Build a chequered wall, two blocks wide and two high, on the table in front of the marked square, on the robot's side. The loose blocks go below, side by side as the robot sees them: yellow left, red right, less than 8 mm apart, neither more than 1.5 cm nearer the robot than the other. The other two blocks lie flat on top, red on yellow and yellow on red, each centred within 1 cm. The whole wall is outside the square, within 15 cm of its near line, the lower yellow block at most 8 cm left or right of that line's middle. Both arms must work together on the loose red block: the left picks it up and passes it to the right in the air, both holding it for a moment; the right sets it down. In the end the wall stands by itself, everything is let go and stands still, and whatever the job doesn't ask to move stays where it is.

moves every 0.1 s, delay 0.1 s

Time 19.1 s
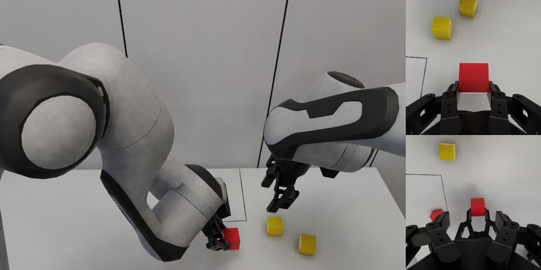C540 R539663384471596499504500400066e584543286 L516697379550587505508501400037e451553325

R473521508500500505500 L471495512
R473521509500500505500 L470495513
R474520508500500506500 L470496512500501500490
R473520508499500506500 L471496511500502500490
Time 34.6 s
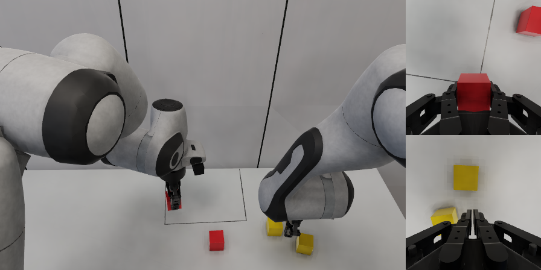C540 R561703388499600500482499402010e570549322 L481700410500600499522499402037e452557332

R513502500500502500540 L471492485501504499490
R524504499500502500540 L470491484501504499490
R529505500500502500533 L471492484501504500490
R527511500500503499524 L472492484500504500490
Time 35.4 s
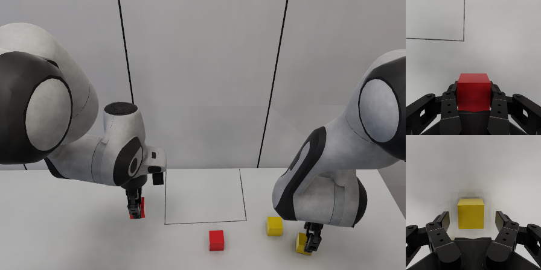C540 R575711388500600498477499403066e571553330 L457694398500600499510499400037e441548320

R499519502 L471492485500504500490
R500508501501500500460 L476493488501504500490
R501503501501500500460 L481495489500503499490
R499501500501500500460 L492497494
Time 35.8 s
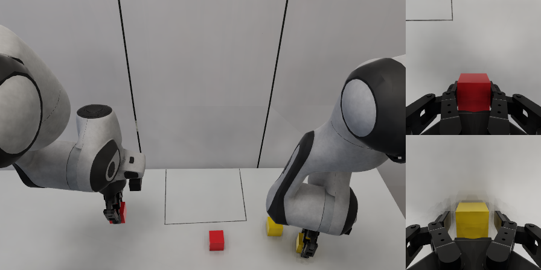C540 R575718388500600499477499403052e570557338 L445691392500600500504500400037e437545314

R499501500500500500460 L499499498
R500501499500500500460
R501501500500500500463
R501493500500500500463
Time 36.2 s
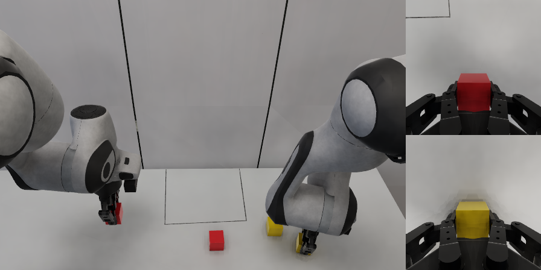C540 R575718388500600499477499403038e570557337 L444691391500600500504500400037e436545312

R501485500500500500463
R498473499
R496466498
R488470498500499500490
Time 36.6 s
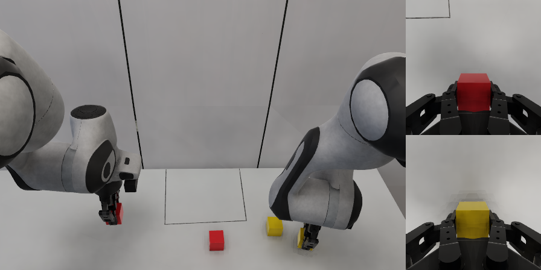C540 R574709389500600500477500403038e570553330 L445691391500600499504499400037e436545312

R480477499500498500490
R471490500500497500490
R468497501499496500490
R467501502499497500490
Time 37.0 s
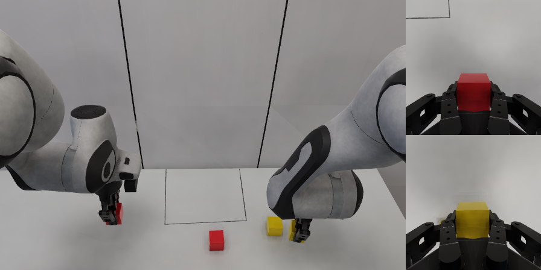C540 R563703388500600499482499402038e571549322 L445691391500600499504499400037e436545312

R467501503500497499490
R467501502500497499490
R467501501500497500490
R467501502500497500490
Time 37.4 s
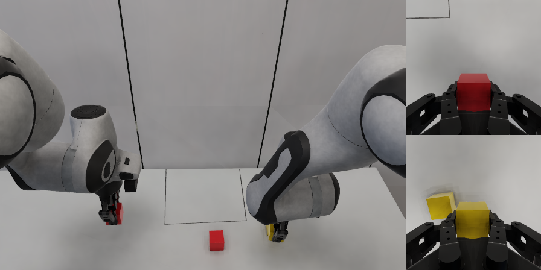C540 R551703389500600499486499401038e566550322 L445691391500600499504499400037e436545312

R467501502500497500490
R466502502500497500490
R467501503500497500490
R468501502500497500490
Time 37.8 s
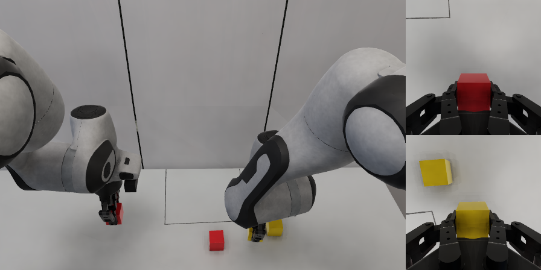C540 R535703389500600500492500400038e561552323 L445691391500600499504499400037e436545312

R467501502500496500490
R466501502500496500490
R467501502499497499490
R467501502499497499490
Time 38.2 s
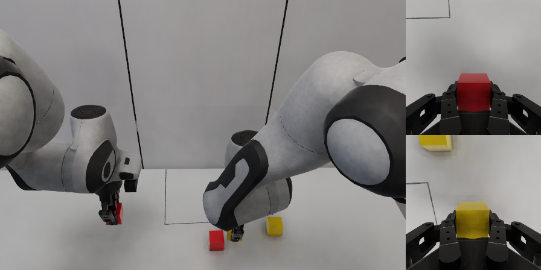C540 R521704389500600499497499400038e556554324 L445691391500600499504499400037e436545312

R469500502500497500490
R481501502
R487501501500499500490
R486500502
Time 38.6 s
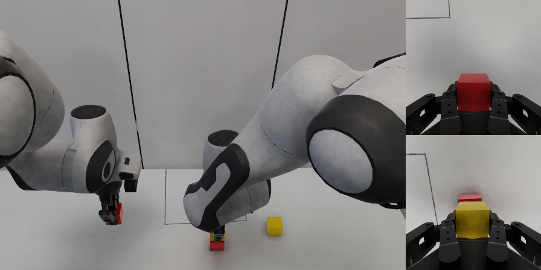C540 R512704390500600499500499400038e552556325 L445691391500600499504499400037e436545312

R482500501500498500490
R485501500
R492501501
R494500502500499499490
